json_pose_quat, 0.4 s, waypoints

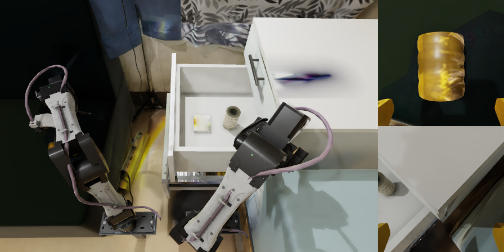R 142 -304 644, 50 -52 -70, -72 -70 1, 93. L 270 393 452, -13 42 -90, 96 27 -1, 92. Camera -149 -45 1164, 55 -3 -84, -1 -100 2
{"right": {"position": [0.142, -0.304, 0.644], "rotation": [0.155, 0.849, -0.357, 0.357], "gripper": 0.093}, "left": {"position": [0.270, 0.393, 0.452], "rotation": [0.181, -0.588, -0.777, -0.130], "gripper": 0.092}}

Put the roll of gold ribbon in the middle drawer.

{"right": {"position": [0.142, -0.304, 0.643], "gripper": 0.094}, "left": {"position": [0.255, 0.419, 0.385], "rotation": [0.182, -0.582, -0.782, -0.127], "gripper": 0.093}}
